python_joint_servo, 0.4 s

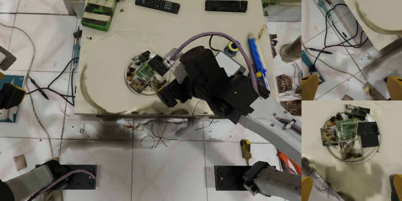R joints 41 85 67 -36 -1 -2, 292 -53 164, 43 40 -81, 69 -73 0, 92. L joints 30 82 86 -84 21 63, 258 393 228, 32 -22 -92, -56 -83 0, 77. Camera 83 16 743, 25 0 -97, 1 -100 0
right.servo_j([0.708, 1.485, 1.167, -0.632, -0.015, -0.038])
right.gripper.move(0.092)
left.servo_j([0.523, 1.434, 1.499, -1.467, 0.364, 1.097])
left.gripper.move(0.077)

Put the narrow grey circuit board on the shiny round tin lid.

right.servo_j([0.724, 1.414, 1.143, -0.655, 0.002, -0.016])
